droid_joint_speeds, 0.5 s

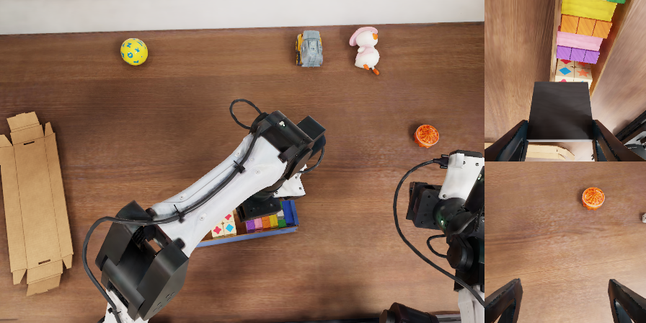R joints -19 47 43 -44 -6 -8, 243 -316 190, 65 -11 -75, -16 -99 0, 68. L joints -48 116 101 -88 -10 26, 248 24 140, -3 28 -96, -97 -26 -5, 50. Camera 33 30 896, 37 -1 -93, -3 -100 0

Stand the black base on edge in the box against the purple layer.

[0.00, 0.00, 0.00, 0.00, 0.00, 0.00, 0.32, -0.04, 0.05, -0.08, 0.02, -0.01, 0.04, 0.55]
